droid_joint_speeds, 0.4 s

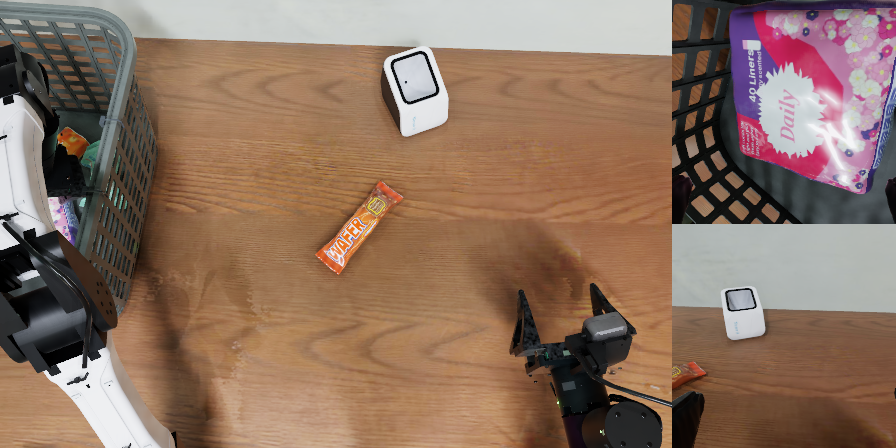R joints 1 1 0 -3 -6 -1, 242 -233 180, 99 10 -6, 11 -99 2, 91. L joints 25 131 122 -81 -28 1, 380 498 142, -17 45 -88, 34 -81 -48, 90. Camera 69 56 888, 36 0 -93, 2 -100 1

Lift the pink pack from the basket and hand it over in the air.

[0.00, 0.00, 0.00, 0.00, 0.00, 0.00, 0.00, 0.00, -0.01, -0.05, 0.04, 0.00, 0.00, 0.00]
